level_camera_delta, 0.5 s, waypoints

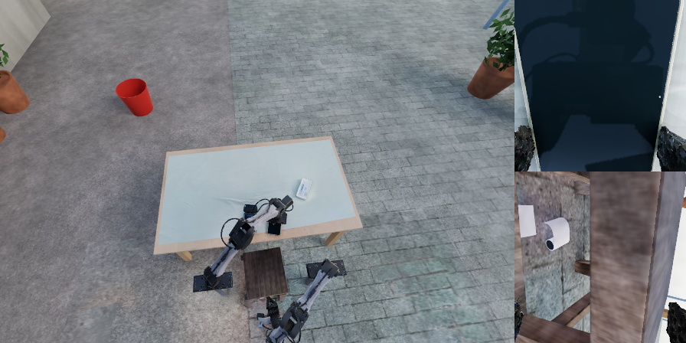R 73 1657 89, -29 48 83, -8 -87 48, 93. L 109 1373 513, 1 100 7, 99 0 -16, 79. Camera 1910, 0 85 53, 100 0 0

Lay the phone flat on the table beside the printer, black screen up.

R499499500500500500501 L500506498499499500491
